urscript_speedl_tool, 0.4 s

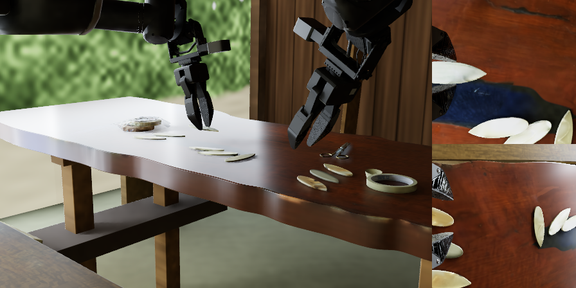R 171 223 1007, -32 87 38, 77 1 63, 43. L -34 256 1382, 22 97 -12, -56 3 -83, 29. Camera 300, 0 22 98, 100 0 0

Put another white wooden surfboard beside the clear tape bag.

speedl(in_tool([0.000, 0.000, 0.000, 0.00, 0.00, 0.00]), a=5) # right
rq_move(137) # right
speedl(in_tool([-0.201, -0.110, -0.010, 0.09, 0.09, -0.56]), a=5) # left
rq_move(189) # left
